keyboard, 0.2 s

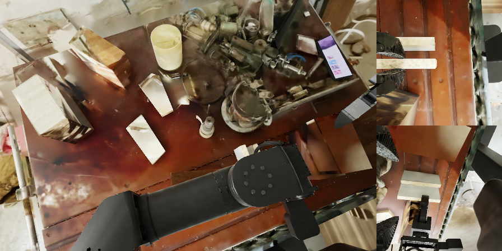R 338 484 121, -43 76 -49, -70 -62 -35, 94. L 197 648 -2, 4 100 -9, -95 1 -30, 18. Camera 765, 0 97 25, 100 0 0

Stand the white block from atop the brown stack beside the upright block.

L> f2 x18
